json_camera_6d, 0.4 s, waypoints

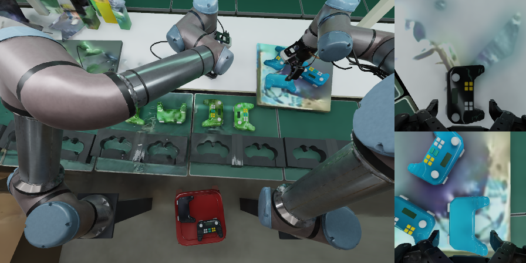R 399 -266 772, -5 33 94, -14 93 -33, 88. L 48 -332 822, 8 21 98, 53 -83 14, 87. Camera 757, 0 -33 -94
{"right": {"position": [0.399, -0.266, 0.772], "rotation": [0.989, 0.150, -0.003, -0.143, 0.933, -0.331], "gripper": 0.088}, "left": {"position": [0.048, -0.332, 0.822], "rotation": [-0.842, -0.510, 0.175, 0.534, -0.835, 0.135], "gripper": 0.087}}

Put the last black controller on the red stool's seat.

{"right": {"position": [0.399, -0.266, 0.772], "rotation": [0.989, 0.149, -0.003, -0.142, 0.933, -0.332], "gripper": 0.087}, "left": {"position": [0.049, -0.319, 0.883], "rotation": [-0.843, -0.498, 0.204, 0.534, -0.819, 0.209], "gripper": 0.087}}
